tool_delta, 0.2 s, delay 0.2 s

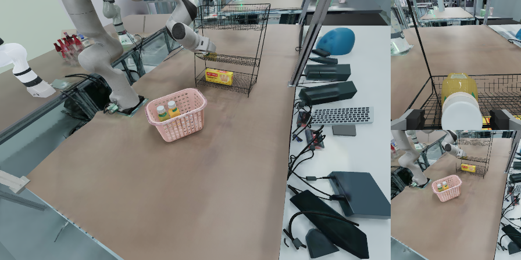R 1 404 1012, 38 62 68, 86 2 -50, 64. Camera 655, -9 75 66, 99 12 0

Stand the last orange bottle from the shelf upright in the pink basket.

R501504507500501498499
